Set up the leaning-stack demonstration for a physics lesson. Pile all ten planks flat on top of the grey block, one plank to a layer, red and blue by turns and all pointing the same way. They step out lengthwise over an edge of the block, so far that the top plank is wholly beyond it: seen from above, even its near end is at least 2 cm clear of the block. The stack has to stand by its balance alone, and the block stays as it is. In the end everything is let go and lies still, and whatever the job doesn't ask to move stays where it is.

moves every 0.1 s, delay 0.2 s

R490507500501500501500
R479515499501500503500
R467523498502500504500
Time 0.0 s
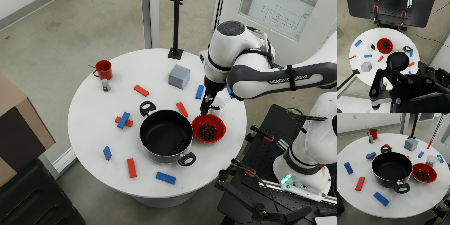C556 R538712408494600502459499409088e648614362

R460529497502500505500
R456532496502501505500
R466525496501501503500
R465524496501501503500
R462522497501501504500
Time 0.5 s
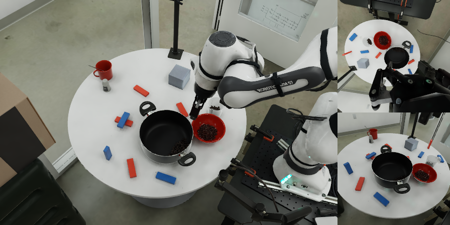C556 R528720407489599505460500408088e640612366

R455523498502501506500
R462519499501501504500
R461521499502501504500
R458522500502501504500
R454525500503501505500
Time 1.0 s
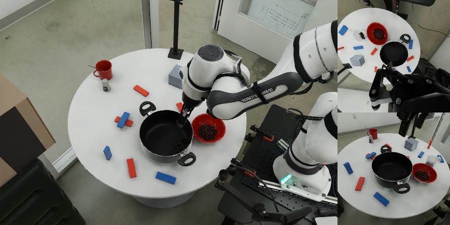C556 R518728406484598506460499408088e629611370

R462521500502500504500
R460523500502500504500
R458524501502501504500
R454526501503501505500
R461522501502501504500
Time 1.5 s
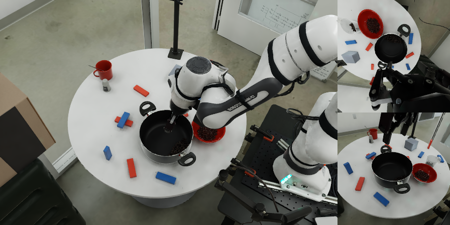C556 R505736405478597509461499408088e615612376

R460524501501501504500
R457524501501501505500
R453526501502500506500
R461522500502500505500
R460524500502501505500
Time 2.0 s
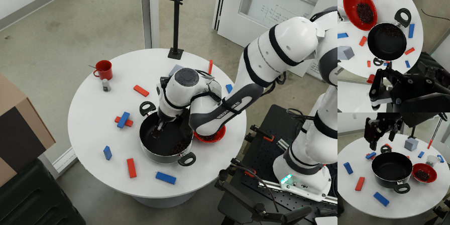C556 R494744404474596511461500408088e603615382

R457525500502501505500
R453526501502501506500
R460522501502501505500
R459524501502500505500
R457525501502500505500
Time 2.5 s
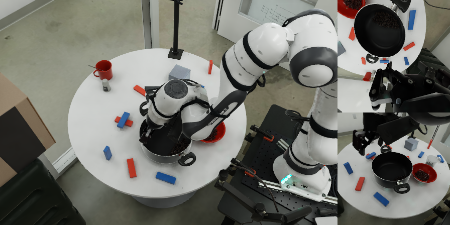C556 R480753403468594513461500408088e588622386

R453527501503500506500
R460523502503501505500
R459525501503500505500
R456525501503500505500
R452527501503500506500
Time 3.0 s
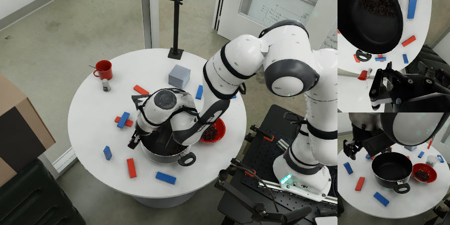C556 R468762402463592515461500408088e576630386

R459522502503500505500
R458524502503500506500
R457526502503500506500
R453527502504500507500
R460523501503500506500
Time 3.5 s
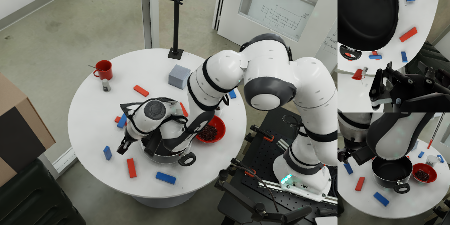C556 R455770402458589517461500408088e565641383

R464526501503500505500
R470527501502500504500
R473526503502500504500
R476524503502500504500
R479521503502500504500
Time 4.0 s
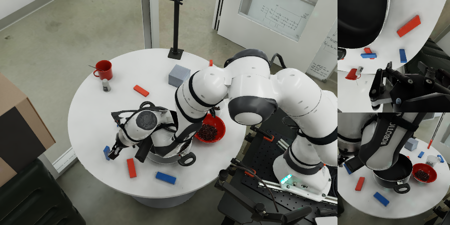C556 R445779401454587519462500408088e557652380

R483514502501500503500
R486511501
R489509502
R491509502
R493509502
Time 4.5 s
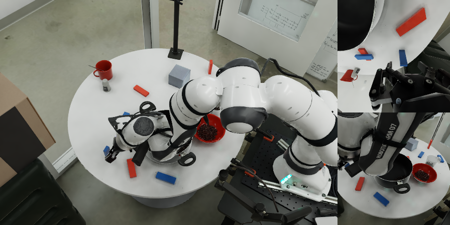C556 R441786401453586520462501407088e553660379

R494510502
R494510502
R494507502
R494504501
R493502501
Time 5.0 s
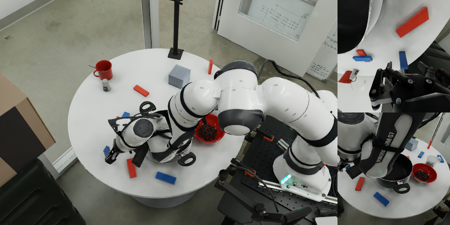C556 R440789401453586520463501407088e552662379

R494500501
R494499501
R495500502
R496500501
R497501501
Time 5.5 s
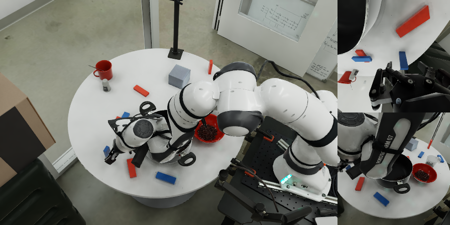C556 R440790401452586520463500407088e552663379

R498501500
hold
hold
hold
hold
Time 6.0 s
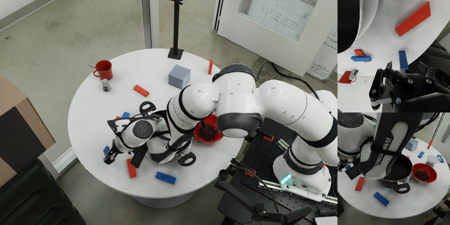C556 R439791402451585520462500408088e551665378

hold
R498503501
R496505502
R495507502500501500500
R494509503
R493510503
R493510504
R493509504
